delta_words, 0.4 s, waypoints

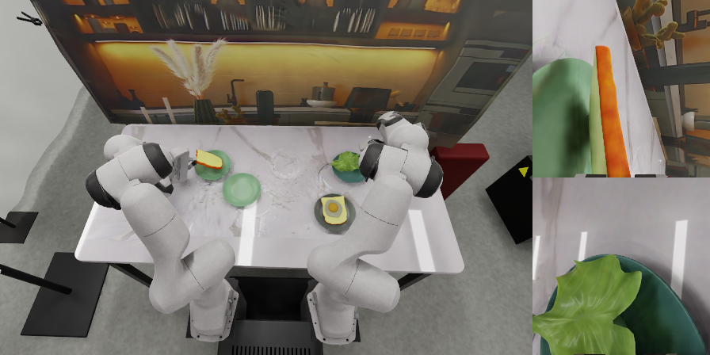R 440 1117 803, -61 78 11, 79 61 6, 18. L -360 1087 769, 77 34 54, 28 -94 19, 14. Camera 1183, -2 85 53, 100 2 0

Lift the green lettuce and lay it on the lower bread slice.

R left 9 down 17 away 6 cw 2 tipright 1 close 1 L left 6 down 15 near 3 tipnear 4 cw 1 tipleft 5 open 1
